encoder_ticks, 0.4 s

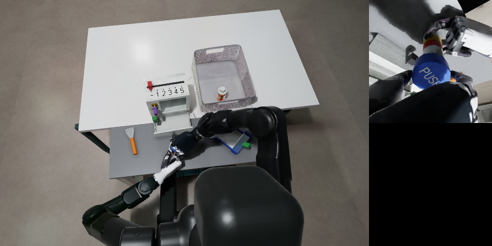R joints -113 -18 127 0 -47 -6 -41, 358 85 132, 26 33 -91, -79 61 0, 59, tips -15 70 175, -16 146 184, -23 96 122, -42 99 120, -60 102 115. L joints -15 40 -59 -18 150 9 -1, 364 102 33, 98 -10 -15, -10 -100 -1, 44, tips -4 91 170, -6 152 180, 4 105 117, 24 109 118, 42 111 116. Camera 63 58 1043, 40 -1 -91, -8 -100 -2
759,1848,3497,2045,1518,1979,1581,59,-15,70,175,-16,146,184,-23,96,122,-42,99,120,-60,102,115,1879,2500,1376,1840,3756,2151,2041,44,-4,91,170,-6,152,180,4,105,117,24,109,118,42,111,116

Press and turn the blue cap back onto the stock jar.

768,1859,3503,2047,1507,2006,1583,15,-15,70,175,-16,146,184,-23,96,122,-42,99,120,-60,102,115,1879,2500,1376,1840,3756,2151,2041,0,-4,91,170,-6,152,180,4,105,117,24,109,118,42,111,116
